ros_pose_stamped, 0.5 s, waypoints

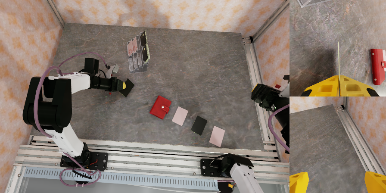R 252 -372 281, 77 -26 -58, -32 -95 0, 66. L 355 170 39, 21 -79 -58, -30 -61 73, 0. Camera 8 51 780, 37 1 -93, 6 -100 1
right_pose: {position: {x: 0.2522, y: -0.3722, z: 0.2806}, orientation: {x: 0.877, y: -0.146, z: 0.451, w: 0.074}}
right_gripper: {position: 0.0662}
left_pose: {position: {x: 0.3547, y: 0.1698, z: 0.0391}, orientation: {x: 0.883, y: -0.090, z: 0.161, w: 0.431}}
left_gripper: {position: 0.0004}

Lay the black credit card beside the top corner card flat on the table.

right_pose: {position: {x: 0.2522, y: -0.3722, z: 0.2807}, orientation: {x: 0.877, y: -0.146, z: 0.451, w: 0.074}}
right_gripper: {position: 0.0664}
left_pose: {position: {x: 0.3546, y: 0.1698, z: 0.0390}, orientation: {x: 0.883, y: -0.090, z: 0.161, w: 0.431}}
left_gripper: {position: 0.0154}
